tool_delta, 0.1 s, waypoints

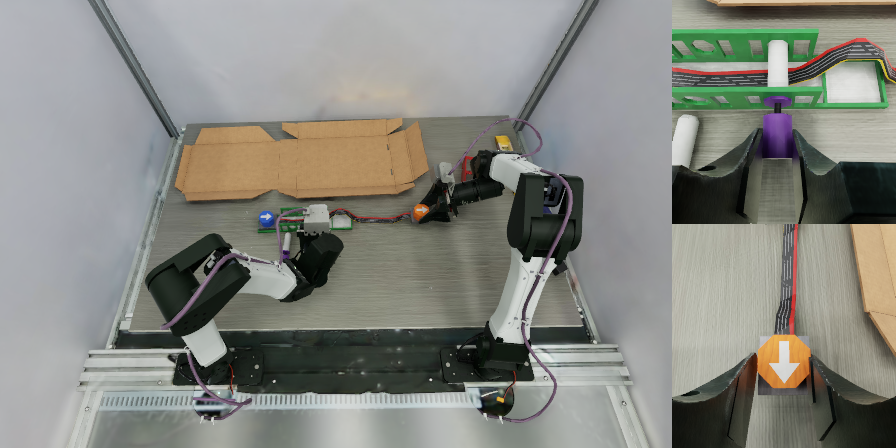R 223 794 497, -90 43 0, 0 2 100, 38. L -65 817 435, -3 39 92, 100 1 3, 22. Camera 853, -1 87 50, 100 2 0

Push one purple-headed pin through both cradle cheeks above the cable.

R500500500500500499462 L500501500499500500519
